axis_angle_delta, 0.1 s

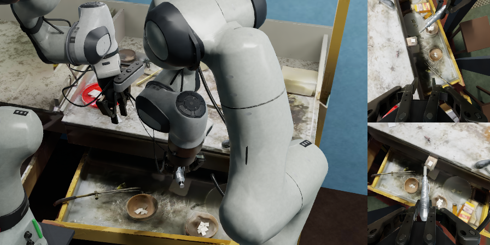R 330 -27 33, 31 16 -94, 45 -89 0, 25. L 442 189 110, -4 -13 -99, -97 25 0, 40. Camera -667 -316 1025, 76 21 -61, 27 -96 0

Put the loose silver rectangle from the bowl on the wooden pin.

right position: -0.9 1.1 -3.6; rotation: -0.03 -0.06 -1.00 12.9; gripper: 0.0
left position: -0.3 0.1 0.4; rotation: -0.35 -0.40 -0.85 0.3; gripper: 4.0
